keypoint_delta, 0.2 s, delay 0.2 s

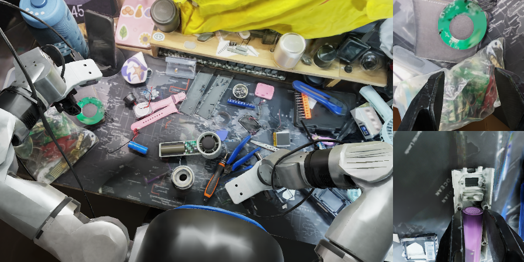R 139 717 70, -11 99 -6, -48 0 88, 19. L -284 617 232, -9 100 1, 56 6 -82, 44. Camera 737, 0 96 26, 100 0 0

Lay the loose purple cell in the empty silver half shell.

R500500500507500488494499515 L500500500502500496497500504
